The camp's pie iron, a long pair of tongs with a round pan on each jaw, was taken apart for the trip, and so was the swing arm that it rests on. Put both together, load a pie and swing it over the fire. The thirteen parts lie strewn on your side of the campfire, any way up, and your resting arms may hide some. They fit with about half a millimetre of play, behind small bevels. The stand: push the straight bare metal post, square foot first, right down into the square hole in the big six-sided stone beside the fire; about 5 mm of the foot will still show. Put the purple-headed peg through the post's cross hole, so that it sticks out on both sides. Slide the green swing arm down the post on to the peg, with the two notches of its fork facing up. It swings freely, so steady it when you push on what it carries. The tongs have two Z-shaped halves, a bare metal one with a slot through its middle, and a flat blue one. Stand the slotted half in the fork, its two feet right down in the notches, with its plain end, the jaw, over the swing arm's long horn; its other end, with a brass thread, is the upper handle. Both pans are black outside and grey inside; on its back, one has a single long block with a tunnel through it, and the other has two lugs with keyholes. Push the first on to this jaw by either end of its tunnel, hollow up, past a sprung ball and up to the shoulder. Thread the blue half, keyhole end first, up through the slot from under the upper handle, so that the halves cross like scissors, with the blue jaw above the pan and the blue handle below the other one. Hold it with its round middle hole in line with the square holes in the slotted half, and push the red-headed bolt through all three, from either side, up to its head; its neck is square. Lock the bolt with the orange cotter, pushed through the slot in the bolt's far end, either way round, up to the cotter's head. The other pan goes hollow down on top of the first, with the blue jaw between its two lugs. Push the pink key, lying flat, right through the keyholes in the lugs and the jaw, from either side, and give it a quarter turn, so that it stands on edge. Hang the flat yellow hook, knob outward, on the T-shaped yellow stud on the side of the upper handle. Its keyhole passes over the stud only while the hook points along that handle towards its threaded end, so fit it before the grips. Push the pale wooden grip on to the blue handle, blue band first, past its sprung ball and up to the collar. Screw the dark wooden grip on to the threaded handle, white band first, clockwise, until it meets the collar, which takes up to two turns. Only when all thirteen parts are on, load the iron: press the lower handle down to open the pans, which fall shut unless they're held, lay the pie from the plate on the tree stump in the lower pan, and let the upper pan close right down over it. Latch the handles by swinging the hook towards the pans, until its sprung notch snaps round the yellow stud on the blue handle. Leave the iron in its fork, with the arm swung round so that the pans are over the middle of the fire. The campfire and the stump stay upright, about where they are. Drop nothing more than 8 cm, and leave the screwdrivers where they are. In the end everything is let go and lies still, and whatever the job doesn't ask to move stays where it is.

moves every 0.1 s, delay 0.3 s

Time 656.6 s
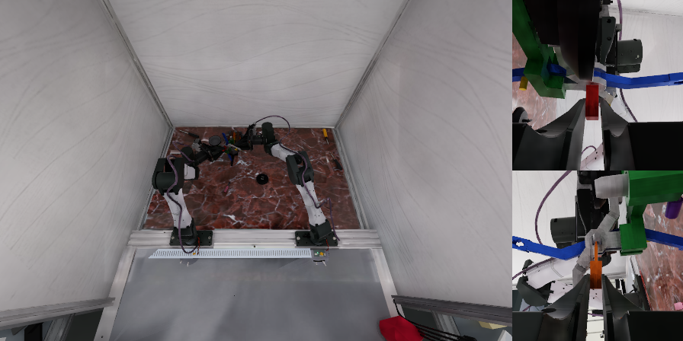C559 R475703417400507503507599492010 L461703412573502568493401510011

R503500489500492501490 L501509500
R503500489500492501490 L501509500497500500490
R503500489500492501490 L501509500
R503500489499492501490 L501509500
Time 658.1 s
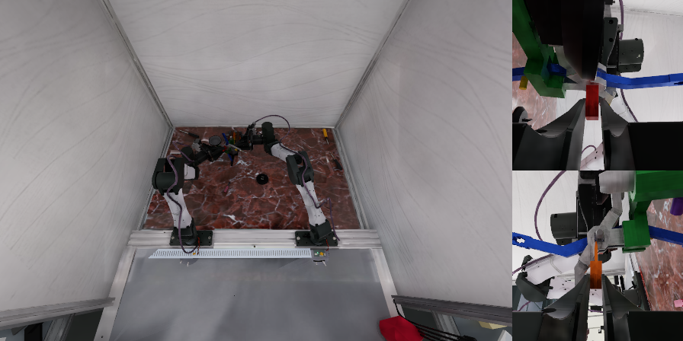C559 R476702417400507501507600493010 L461703412573502568493401510011

R497504494 L501509500
R497503494 L501509500
R496504496499499500490 L501509500
R496504499499500500490 L501509500
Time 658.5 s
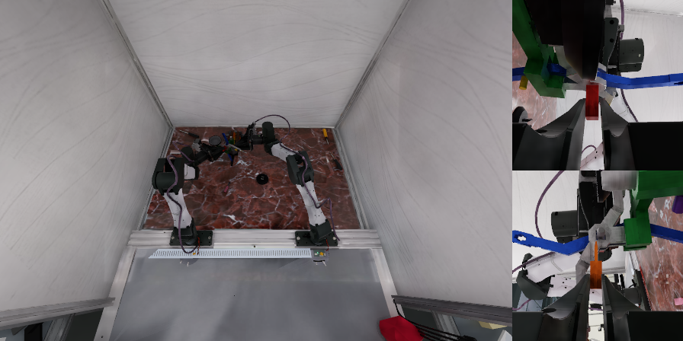C559 R476702417400507500507600494010 L461703412573502568493401510011

R495504501500502499490 L501509500
R495505503500503499490 L501509500
R494505504499504499490 L501509500
R492505505499505499490 L501509500
R491505505499506499490 L501509500
R490505506499507499490 L501509500
R488505507498507499490 L501509500
R487505508498508499491 L501509500
R486505509498509499491 L501509500
R485505510498510499491 L501509500
R483505510498511499491 L501509500
R482504511498512499491 L501509500
R483505511498511499490 L501509500
R484505511498511499491 L501509500
R486505509499509499490 L501509500
R487505508499509499490 L501509500
R487506508499508499490 L501509500
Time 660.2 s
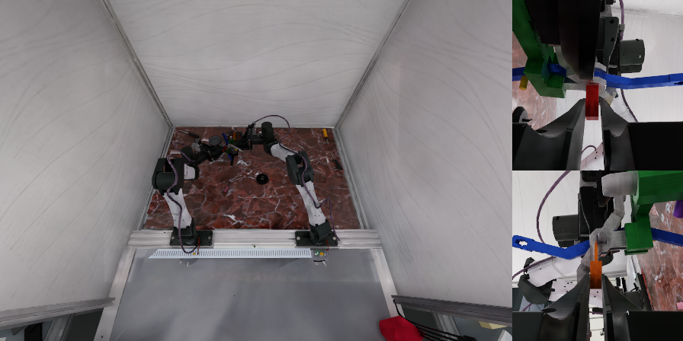C559 R475702417400507502507599492010 L461703412573502568493401510011

R487506508499508499491 L501509500
R489506507499508499490 L501509500
R491506506499506499490 L501509500
R493507505499505499490 L501509500
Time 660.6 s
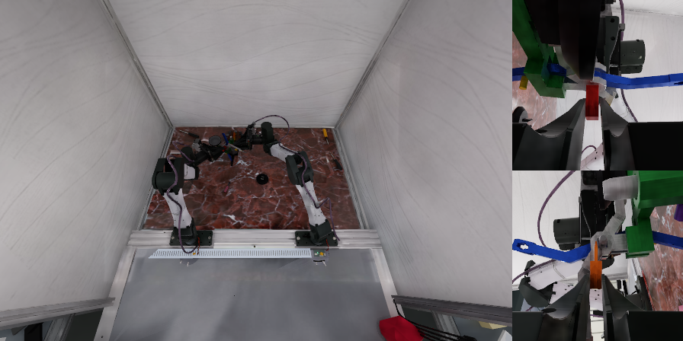C559 R474702418400507504507599492010 L461703412573502568493401510011

R494507504499505499490 L501509500
R494507504499504499490 L501509500
R495507504499504499490 L501509500
R496507502499503499490 L501509500
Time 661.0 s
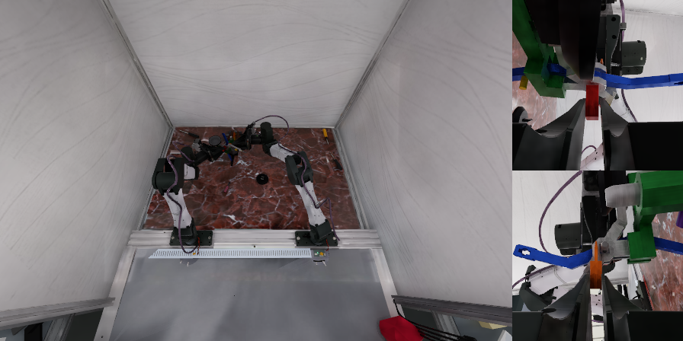C559 R473701418400507506506599492010 L461703412573502568493401510011

R497507501 L501509500
R498507501 L501509500
R498507501 L501509500
R498507500 L501509500
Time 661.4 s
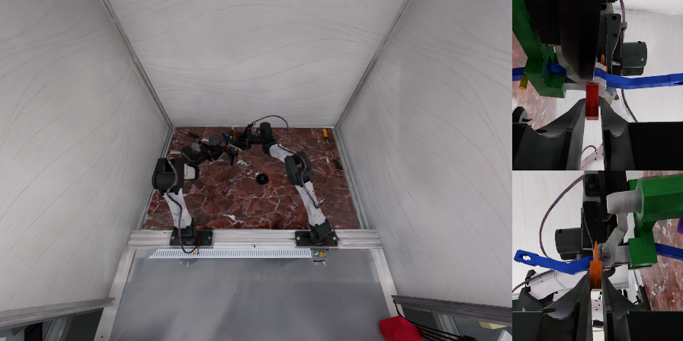C559 R472701419401507509506600492010 L461703412573502568493401510011

R505504500499499499490 L501509500
R512501499500497500490 L501509500
R516501496500497500490 L500509500
R520501494500497500490 L499509501
R520501494500497500490 L499509501
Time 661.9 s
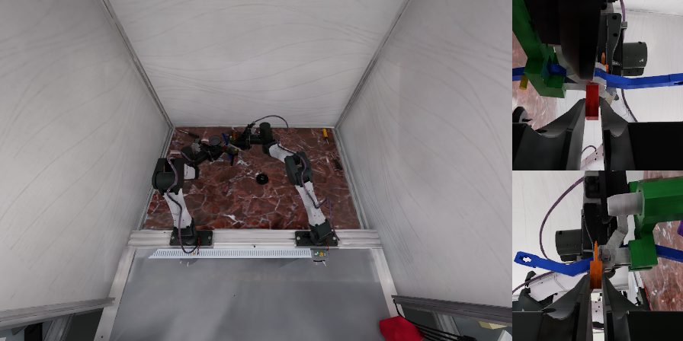C559 R472701419401507509506600492010 L461703412573502568493401510011

R519500492500494502490 L497509501
R518500491499492504490 L496509502497499500490
R518500491499491503490 L496509502497499500490
R518502490499492503490 L497509502497499500490
R518506490499492502490 L496508502497499500490
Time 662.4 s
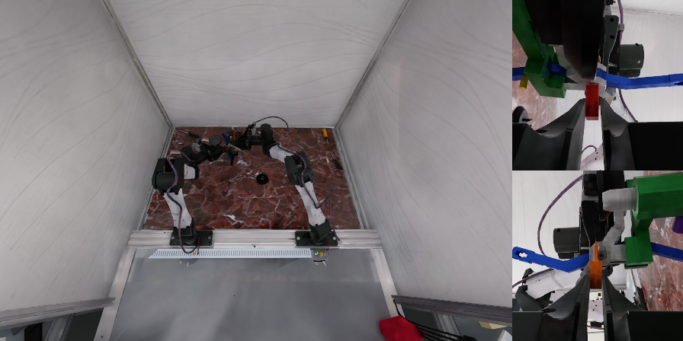C559 R473702418401505509504600494010 L461703412573502568493401510011

R518509490499493502490 L496509502497498500490
R515510490499493501490 L495508502497498500490
R512510491498494500490 L494508502497498500490
R511510492498494499490 L494508502497498500490
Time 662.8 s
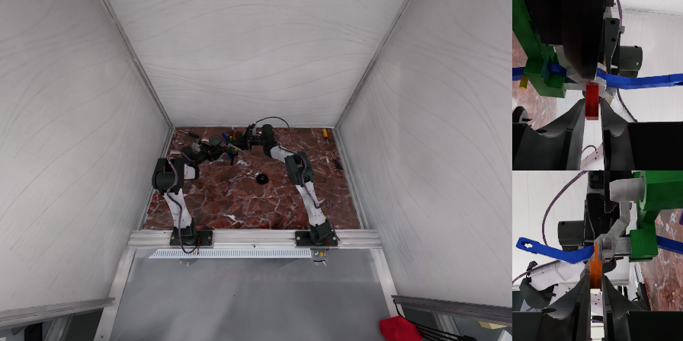C559 R474701418400502507502600495010 L461703412573502568493401510011

R511510492498494499490 L494508502497498500490
R511510492498494499490 L494508502498498500490
R511510492498494499490 L494508502498498500490
R511510492498494499490 L494508502498498500490
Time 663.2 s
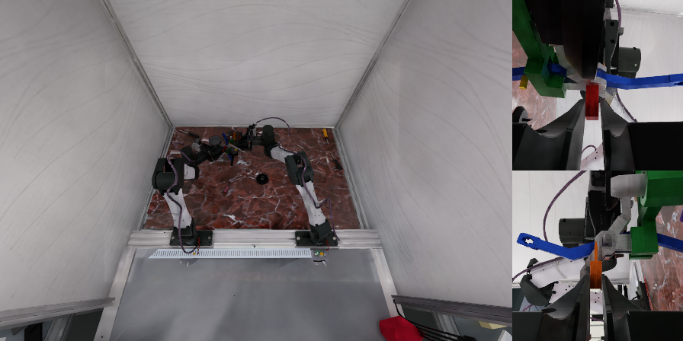C559 R475701417400501506500600495010 L461703412573502568493401510011

R511510492498494499490 L494508502497498500490
R510510493498494499490 L495508502497498500490
R509509493497495499490 L495508502497498500490
R509509493497495499490 L495508502
R511509496497493499490 L495508502
R513509499498491499490 L495507502
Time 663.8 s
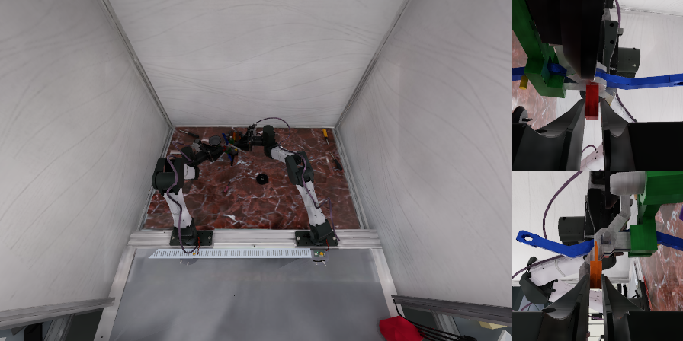C559 R475701417400501506500600496010 L461703412573502568493401510011

R512509499498490499490 L495507502
R513509501497490498490 L495507502
R514509504496491498490 L495507502
R515509505496491498490 L496507502
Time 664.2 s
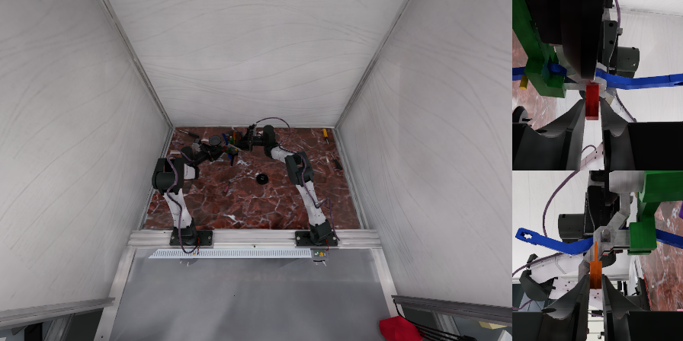C559 R476702417400500502500600497010 L461703412573502568493401510011

R516508507496492498490 L496507502
R516508506496494498490 L496506502
R515508506495496497490 L496506502
R514508506496498498490 L496506502
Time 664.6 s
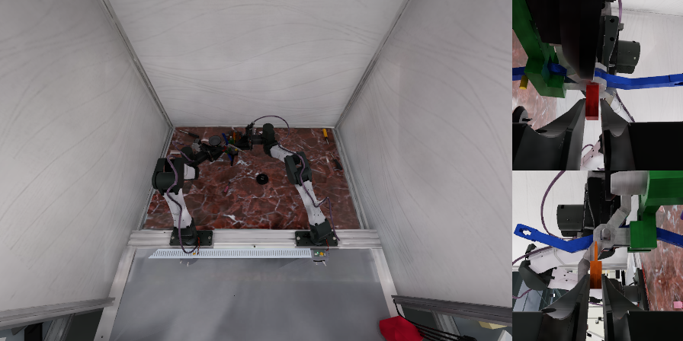C559 R476702417400499495500600497010 L461703412573502568493401511011

R514508506496499498490 L496507502
R513508506497500498490 L496507502
R513508506497500498490 L496507502
R512507507497500498490 L496507502
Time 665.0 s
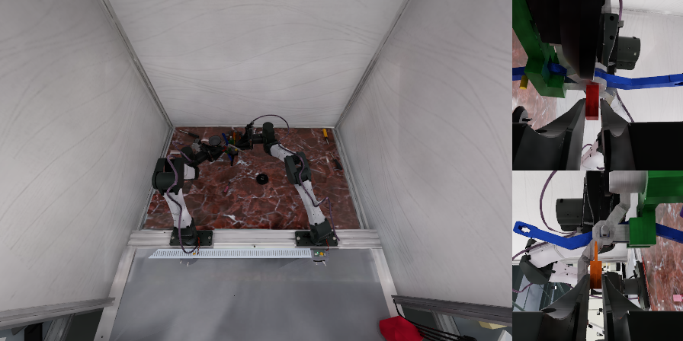C559 R476702417400500492500600496010 L461703412573502568493401511011

R509506508498502499490 L496506502
R506504510499504499490 L496506502
R503501513500507500490 L496507502
R501498512501507500490 L496506502
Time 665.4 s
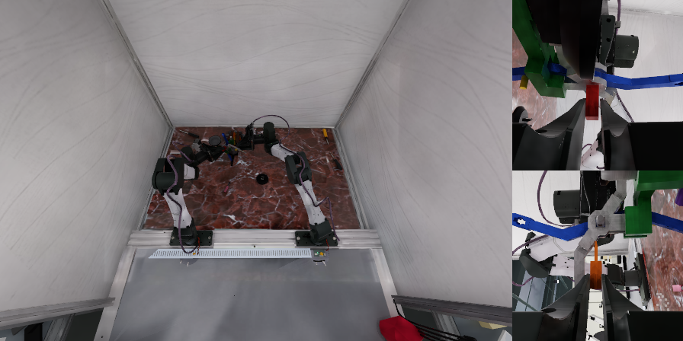C559 R478703415401501486502600494010 L461703412573502568493401511011

R501497511501506500490 L496506502
R501497510501505500490 L496507502
R501497507501504500490 L496507502
R500497504 L496506502
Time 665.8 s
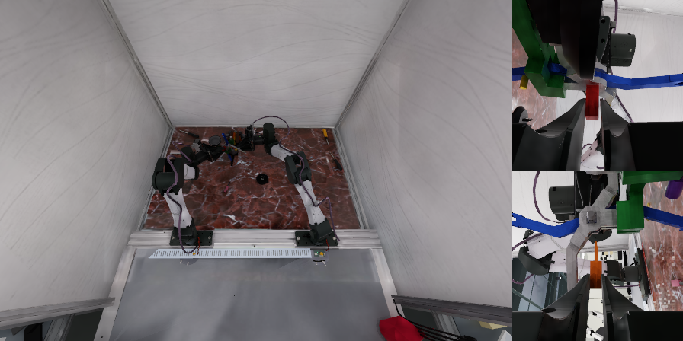C559 R479704415401501486502600493010 L461703412573502568493401511011

R499496501 L496506502
R499496499 L496507502
R500496498 L496506502
R500496498 L496507502
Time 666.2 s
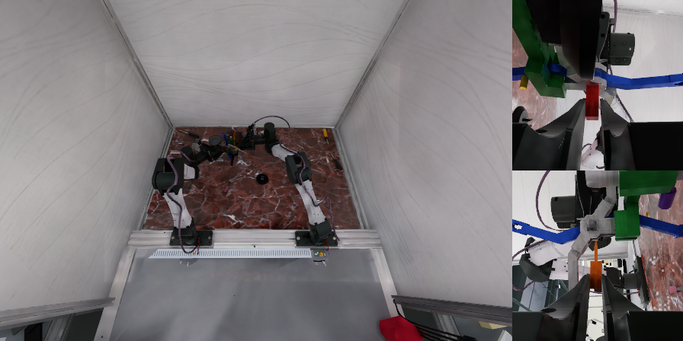C559 R479705417400502490502600493010 L461703412573502568493401511011

R497496498 L496507502
R494495497 L496507502
R492494497501500501490 L496506502
R492494498 L496506502
R491493498 L496507502
R492493497 L496507502
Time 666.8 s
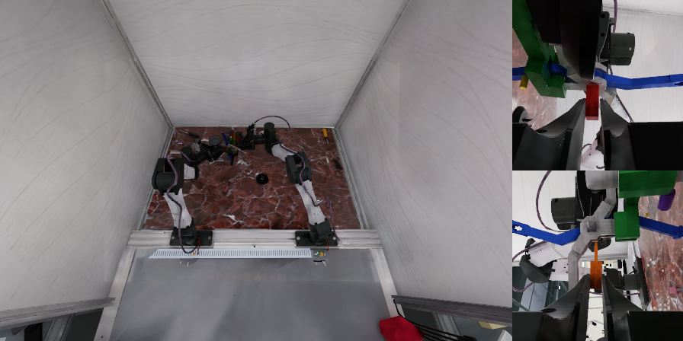C559 R479705418400502491502600493010 L461703412573502568493401511011

R493493497 L496506502
R494495496 L496506502
R494495496 L496506502
R494495495 L496507502
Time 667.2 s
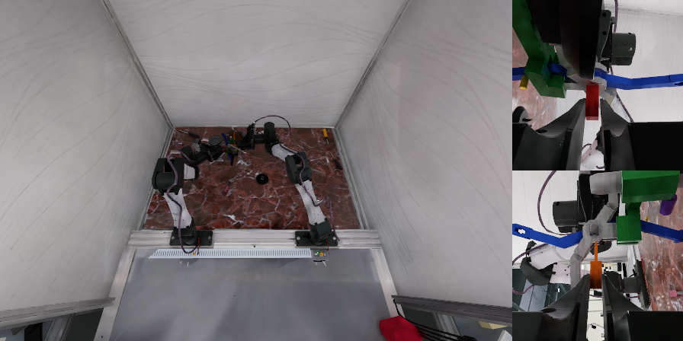C559 R479704418400502492502600493010 L461703412573502568493401511011

R494496495 L496506502
R494496495 L496506502
R495496496 L496506502
R496496497 L496506502
R498496498 L496507502
R500497500 L496507502
R501498501 L496506502
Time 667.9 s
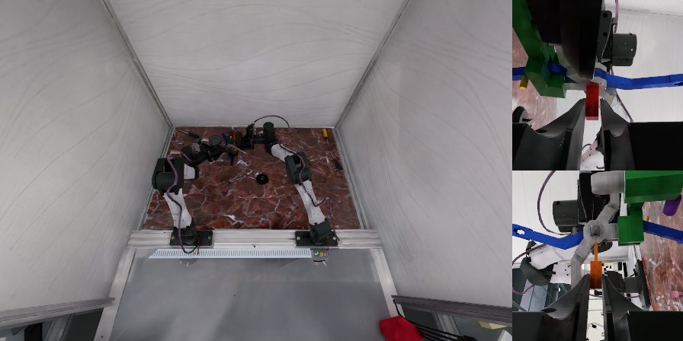C559 R477704417400502492502600493010 L461703412573502568493401510011

R501498501 L496507502
L496506502
L496506502
R500500501503501500490 L496506502
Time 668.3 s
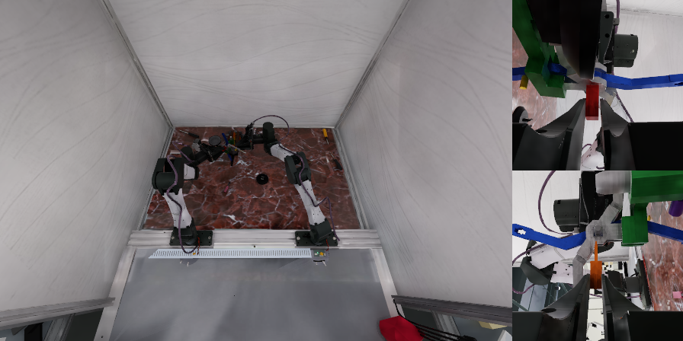C559 R477703417400501491502600493010 L461703412573502568493401510011

R499500502505501500490 L496506502
R498501502506502501490 L496507502
R497501502507502501490 L496507502
R498502501505501500490 L496507502
R498502500503501500490 L496507502
R498502499 L496507502
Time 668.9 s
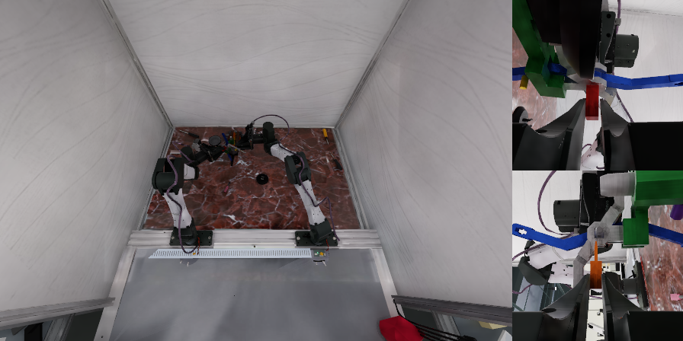C559 R477703418400501492501600496010 L461703412573502568493401510011

R498502499 L496506502
R498502499 L496507502
R498502498 L496507502
R499502498 L496507502
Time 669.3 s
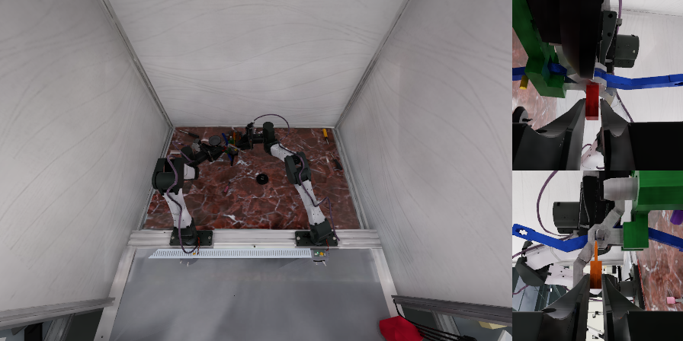C559 R477703418400501493501600499010 L461703412573502568493401510011

R499501498 L497506502
L496506502
L496507502
L496507502
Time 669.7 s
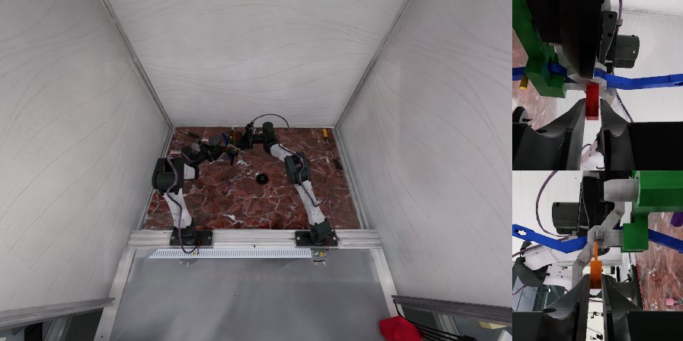C559 R476703418400501493501600500010 L461703412573502568493401510011

L497507502
L497506502
L497507502
L496507502
L496506502
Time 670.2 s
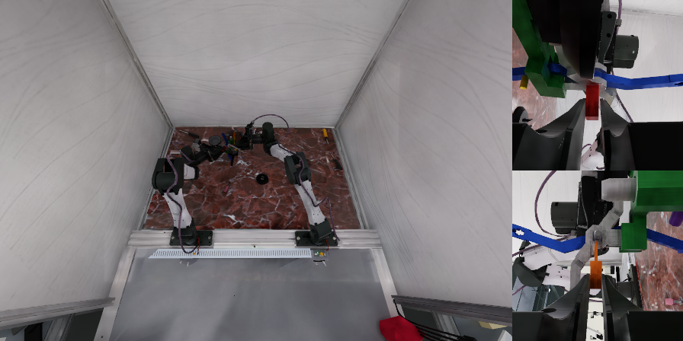C559 R476704418400501493501600499010 L461703412573502568493401510011

R500498500 L497506502
R499498499 L496506502
R497498498 L496507502
R496498499 L497507502
R495497499 L497506502
R495497500 L497506502
R495497501500501500490 L497507502
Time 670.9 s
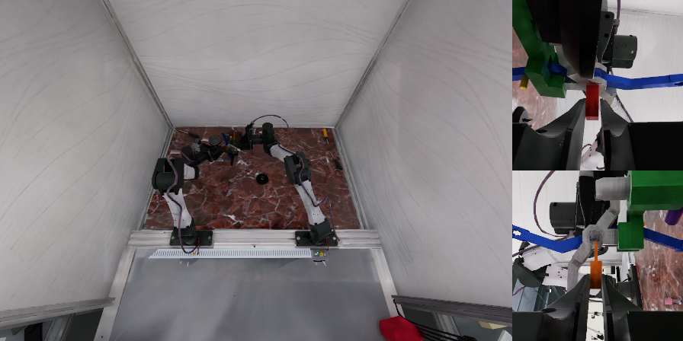C559 R476704418400501493501600499010 L461703412573502568493401510011

R496496502 L497507502
R497497502 L497506502
R498497502 L497506502
R498496502 L497507502
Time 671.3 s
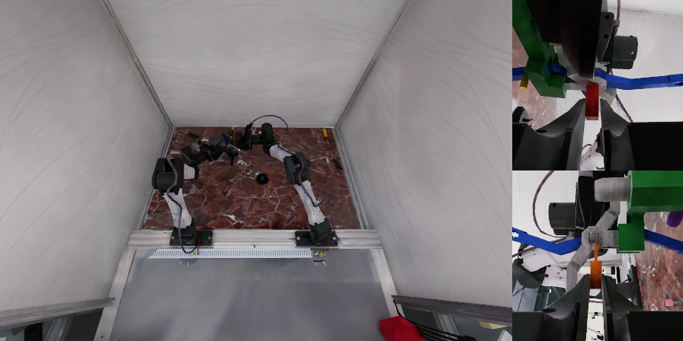C559 R475704417400501494501600499010 L461703412573502568493401510011

R498496502 L497506501
R498496502 L497507502
R498496502 L497506502
R498496501 L497506502
R499496501 L497507501
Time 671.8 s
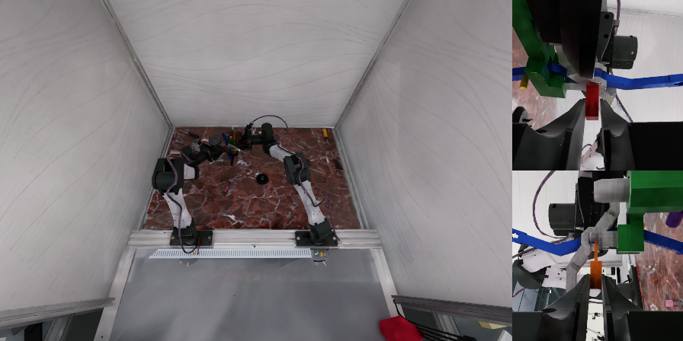C559 R475705417400502494502600498010 L461703412573502568493401510011

R499496501 L497507501
R499496501 L497507501
R499496501 L497507501
R499497501 L497507501
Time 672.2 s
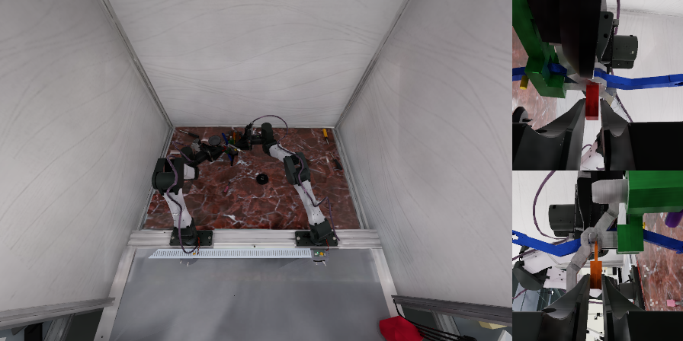C559 R475704417400502494502600497010 L461703412573502568493401510011

R499497501 L498507501
R499498501 L498507501
L498507501
L498507501
R499501500501501500491 L498507501
R498501501 L498507501
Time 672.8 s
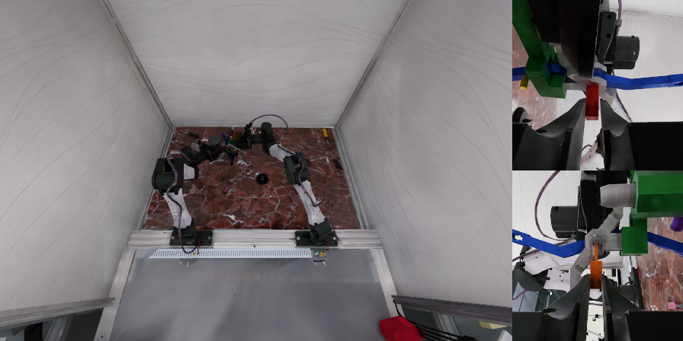C559 R474704418400502495502600498010 L461703412573502568493401510011

R497501502500502500491 L498507501
R497502503500503500491 L498507501
R497502503499503500491 L498507501
R497502504499504500491 L498507501
R497501503499503500491 L498507501
R498502503499503500491 L498507501
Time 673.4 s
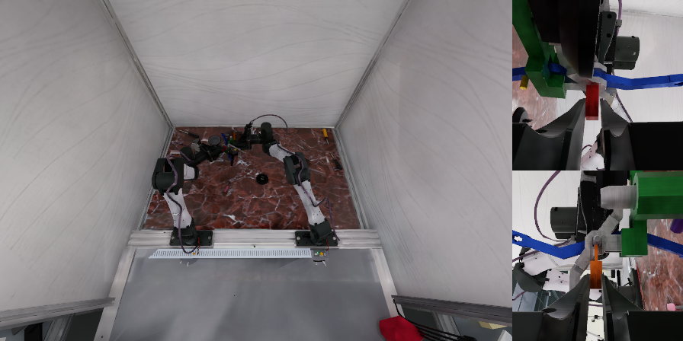C559 R474704418400502495502600499010 L461703412573502568493401510011

R498502503 L498507501
R499501503 L498507501
R499501503 L498507501
R500501503 L498507501
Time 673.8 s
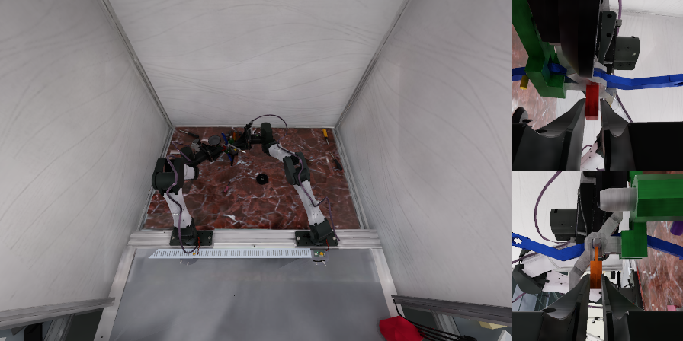C559 R473704418400502496502600499010 L461703412573502569493401510011

R501501502 L498507501
R503501501 L498507501
R503501501 L498507501
R503501501 L498507501
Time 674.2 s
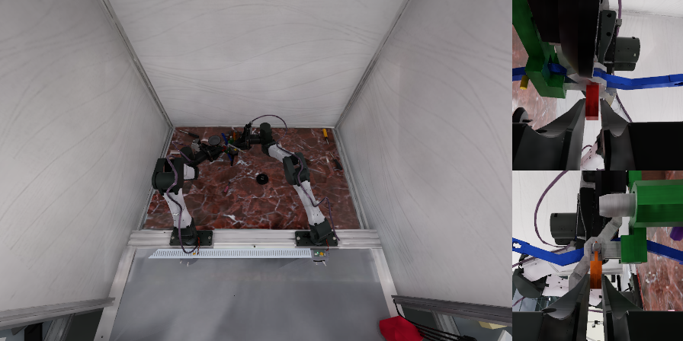C559 R472704419400502498502600498010 L461703412573502569493401510011

R503501501 L498507501
R503501500 L498507501
R503501500 L498507501
R501501501500501500490 L498507501
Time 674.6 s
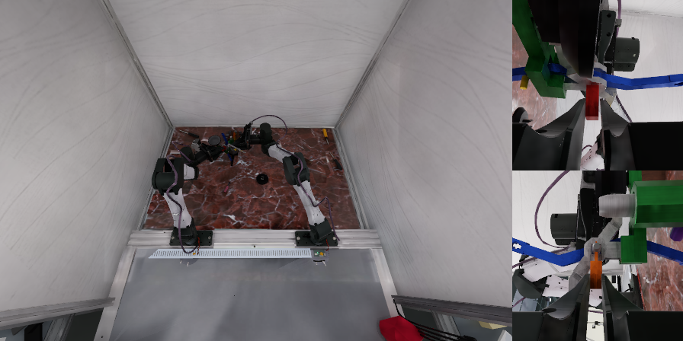C559 R472704419400501498502600498010 L461703412573502569493401510011

R498501502 L498507501
R497501503499502499490 L498507501
R496501504499504499490 L498507501
R496501506499504499490 L498507501
R496501506499505499490 L498507501
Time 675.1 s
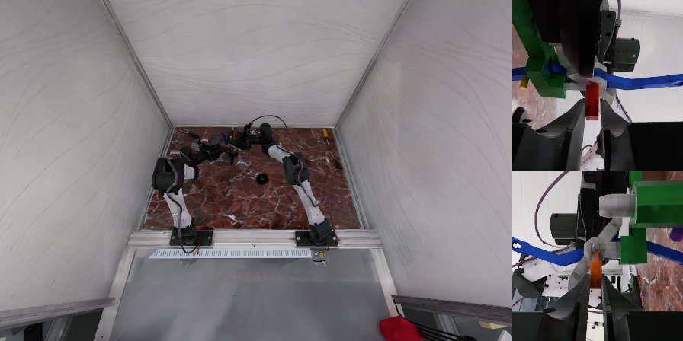C559 R472704419400501499501600499010 L461703412573502569493401510011

R496501506499504499490 L498507501
R497501506499504499490 L498507501
R497501506499504499490 L498507501
R497501506499504499490 L498507501
R497501506499504499490 L498507501
R497501506499504499490 L498507501
R497501505499504499490 L498507501
R497501505499504499490 L498507501
R497501505499504499490 L498507501
R498501505499504499490 L498507501
R501501505499503499490 L498507501
R503500505499502499490 L498507501
R505501504499501499490 L499507501
R506501504 L499507501
R505500504 L499507501
R504501502 L498507501
R502500503 L498507501
R500501503499502499490 L499507501
R498500504 L499507501
R498501505499504499490 L498507501
R498501507499505499490 L499507501
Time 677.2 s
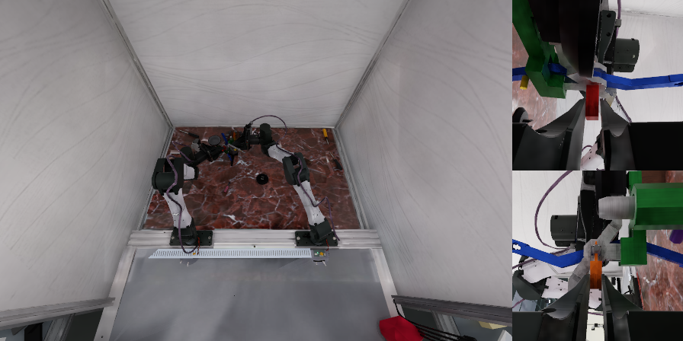C559 R472704419400501500501600499010 L460703412573502569493401510011

R498501508499505499490 L499507501
R498501508499505499491 L499507501
R498501508499505499491 L499507501
R498500508500505499491 L499507501
R498501508500505499491 L499507501
R498501508500505499491 L499507501
R498501508500505499491 L499507501
R498501508500505499491 L499507501
R498501508500505499491 L499507501
R498501508500505499491 L499507501
R499501508500505499491 L499507501
R498501508500505499491 L499507501500500502490
R499501508500505499491 L499508501501500503490
R498501508500505499491 L499508500503500504490
R499501508500505499491 L499509500504500506490
R499501508500505499491 L499509500503500505490
R501501507500503499491 L499509500502500504490
R501501503 L499509501
R501501502 L500508501
